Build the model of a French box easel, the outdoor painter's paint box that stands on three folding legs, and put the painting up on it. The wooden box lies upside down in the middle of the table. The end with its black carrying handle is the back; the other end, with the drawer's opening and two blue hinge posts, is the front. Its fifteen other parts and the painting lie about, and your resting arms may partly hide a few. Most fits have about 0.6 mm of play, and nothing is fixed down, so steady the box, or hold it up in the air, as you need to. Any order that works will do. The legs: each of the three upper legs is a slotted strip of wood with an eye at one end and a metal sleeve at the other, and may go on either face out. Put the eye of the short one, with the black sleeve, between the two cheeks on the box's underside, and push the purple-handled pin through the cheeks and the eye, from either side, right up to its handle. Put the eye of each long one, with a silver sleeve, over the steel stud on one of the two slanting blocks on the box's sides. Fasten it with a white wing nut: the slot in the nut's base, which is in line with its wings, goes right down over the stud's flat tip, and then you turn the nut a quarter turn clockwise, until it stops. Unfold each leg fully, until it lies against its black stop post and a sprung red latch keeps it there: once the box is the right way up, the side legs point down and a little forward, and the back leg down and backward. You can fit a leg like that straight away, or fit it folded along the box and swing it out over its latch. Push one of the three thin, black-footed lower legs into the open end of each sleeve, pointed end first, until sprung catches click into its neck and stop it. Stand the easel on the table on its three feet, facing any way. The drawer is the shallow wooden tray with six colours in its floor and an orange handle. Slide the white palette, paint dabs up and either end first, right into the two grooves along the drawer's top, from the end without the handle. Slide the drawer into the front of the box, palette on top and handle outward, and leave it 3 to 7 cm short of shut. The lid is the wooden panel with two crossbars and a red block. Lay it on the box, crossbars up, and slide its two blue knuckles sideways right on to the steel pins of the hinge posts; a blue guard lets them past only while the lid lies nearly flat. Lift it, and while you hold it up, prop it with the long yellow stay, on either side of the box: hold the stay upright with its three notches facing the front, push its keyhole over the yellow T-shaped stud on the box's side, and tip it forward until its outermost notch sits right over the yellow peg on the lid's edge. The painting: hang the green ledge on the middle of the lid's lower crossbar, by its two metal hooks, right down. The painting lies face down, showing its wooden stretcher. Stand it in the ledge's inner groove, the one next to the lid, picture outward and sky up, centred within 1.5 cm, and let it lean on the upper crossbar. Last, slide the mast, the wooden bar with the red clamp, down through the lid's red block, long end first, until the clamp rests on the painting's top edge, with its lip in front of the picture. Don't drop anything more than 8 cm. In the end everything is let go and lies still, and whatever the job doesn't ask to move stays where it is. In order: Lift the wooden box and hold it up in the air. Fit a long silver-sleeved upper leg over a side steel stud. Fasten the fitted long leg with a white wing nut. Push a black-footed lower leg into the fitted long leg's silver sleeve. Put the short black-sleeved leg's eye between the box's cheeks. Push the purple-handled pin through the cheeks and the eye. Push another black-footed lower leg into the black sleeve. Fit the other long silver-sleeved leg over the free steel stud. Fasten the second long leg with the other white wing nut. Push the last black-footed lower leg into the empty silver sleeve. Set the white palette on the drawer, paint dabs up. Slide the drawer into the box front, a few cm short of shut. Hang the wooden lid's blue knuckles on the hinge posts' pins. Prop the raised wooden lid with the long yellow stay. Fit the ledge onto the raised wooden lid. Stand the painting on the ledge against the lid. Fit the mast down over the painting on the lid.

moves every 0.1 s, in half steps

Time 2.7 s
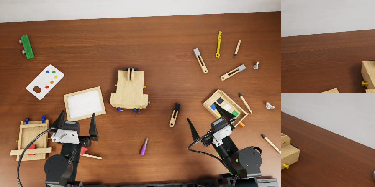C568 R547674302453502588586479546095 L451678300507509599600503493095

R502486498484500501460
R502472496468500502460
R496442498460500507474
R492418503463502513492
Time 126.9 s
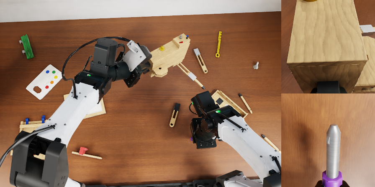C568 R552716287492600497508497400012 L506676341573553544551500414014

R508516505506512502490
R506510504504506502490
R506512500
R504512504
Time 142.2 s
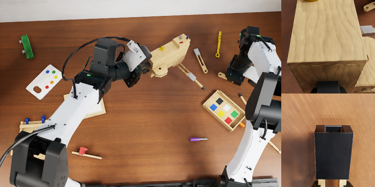C568 R594720349503600499454501411017 L506676341573553544551500414014

R506526496
R506520494
R506516496
R506512498
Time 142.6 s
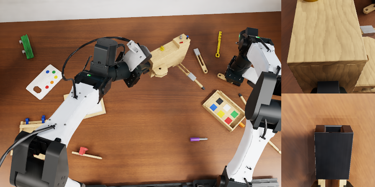C568 R594722349502600499454500411017 L506676341573553544551500414014

R506512498
R506510498
R506510498
R506508498
R504504500
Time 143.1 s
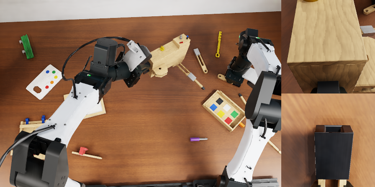C568 R594723348502600498453499412017 L506676341573553544551500414014

hold
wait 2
R500500500500500500524
R500500500500500500524
R500500500500500500519
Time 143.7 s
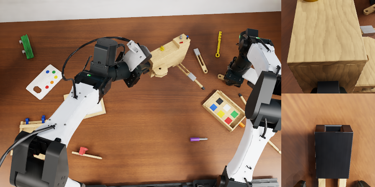C568 R594723348502600498453499412039 L506676341573553544551500414014

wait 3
R500480500504500498500
R498460502508500497500
R498442502514498497500
R498422504520498494500
R499404508524498494500
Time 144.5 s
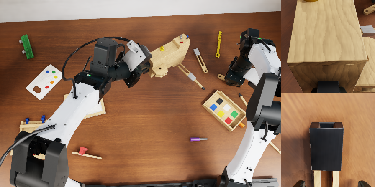C568 R594719348503600501453502412039 L506676341573553544551500414014

R499400510524498494500
R496428506518498495500
R496454502512498497500
R496472498506498498500
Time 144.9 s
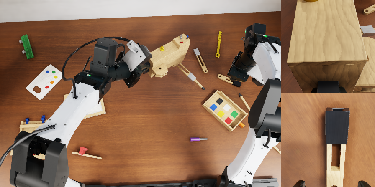C568 R594712349504600508453509412039 L506676341573553544551500414014

R496474500506498498500
R496474502506498498500
R496472502506498498500
R498474502506498498500
R500480500
